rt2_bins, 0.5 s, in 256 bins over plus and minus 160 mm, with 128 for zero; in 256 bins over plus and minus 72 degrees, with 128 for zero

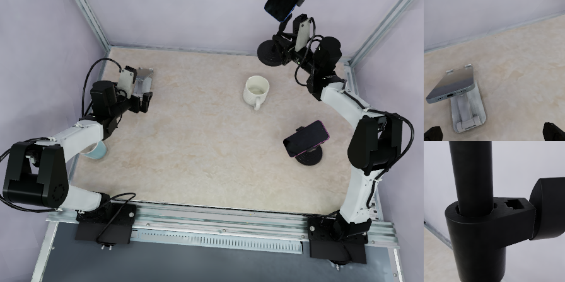R 602 -147 269, 71 70 -1, 70 -71 -1, 16. L 435 339 138, 84 -26 -48, -31 -95 -4, 91. Camera -39 38 883, 36 2 -93, 7 -100 1

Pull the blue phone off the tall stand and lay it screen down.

0 111 217 115 130 132 120 255 134 93 180 130 128 104 0
